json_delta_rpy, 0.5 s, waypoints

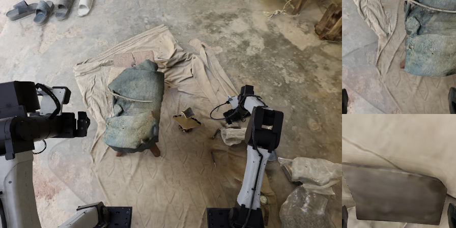R 490 -356 30, 10 -3 -99, 37 -93 6, 98. L 272 295 491, 47 0 -88, 1 -100 0, 98. Camera 56 -10 1031, 41 1 -91, 1 -100 0

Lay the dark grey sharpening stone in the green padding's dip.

{"right": {"position": {"x": 11.1, "y": -0.6, "z": -0.5}, "rotation": {"roll": 0.3, "pitch": -0.8, "yaw": -0.1}, "grip": 1.00}}
